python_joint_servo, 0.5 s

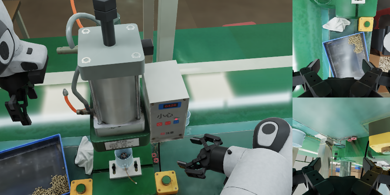R joints 48 -69 -107 -164 141 195 -121, 264 -198 100, 58 63 -52, -77 63 -11, 85. L joints 0 -41 1 -154 1 113 45, 325 236 305, -1 0 -100, -100 0 1, 85. Camera -147 -20 844, 66 -8 -75, -12 -99 0
right.servo_j([0.839, -1.200, -1.871, -2.867, 2.459, 3.409, -2.118])
right.gripper.move(0.085)
left.servo_j([-0.004, -0.715, 0.017, -2.696, 0.014, 1.964, 0.792])
left.gripper.move(0.085)

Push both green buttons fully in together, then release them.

right.servo_j([0.881, -1.265, -1.963, -2.883, 2.550, 3.505, -2.234])
